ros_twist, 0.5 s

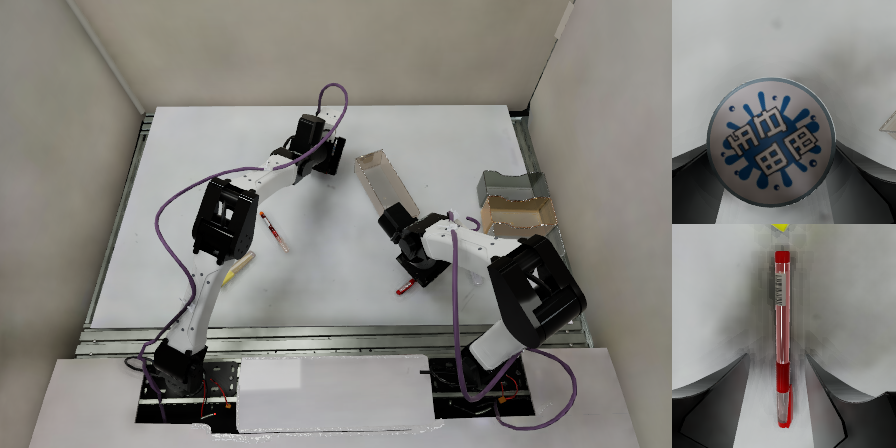R 236 -211 19, 27 -36 -89, -80 -60 0, 43. L 583 12 28, 72 -35 -60, -44 -90 -1, 64. Camera -158 -5 929, 50 -1 -86, -2 -100 0

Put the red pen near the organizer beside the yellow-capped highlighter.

right_twist: {linear: {x: 0.000, y: 0.001, z: 0.000}, angular: {x: 0.00, y: -0.01, z: 0.00}}
right_gripper: {position: 0.000}
left_twist: {linear: {x: 0.000, y: 0.000, z: -0.001}, angular: {x: 0.00, y: 0.00, z: 0.00}}
left_gripper: {position: 0.049}
